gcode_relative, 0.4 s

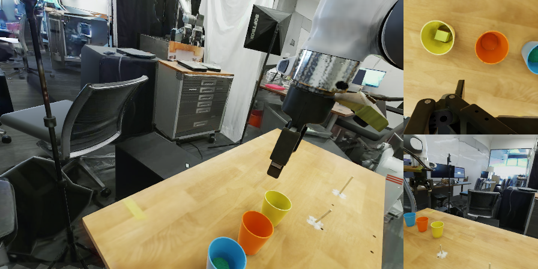R 536 186 246, 3 -2 -100, -36 93 -3, 88. Camera 374 538 452, 69 -57 -44, -56 -81 19

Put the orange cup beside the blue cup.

G91 G1 X0.0 Y-0.1 Z-0.5 A-0.1 B-0.2 C0.2 S88.0
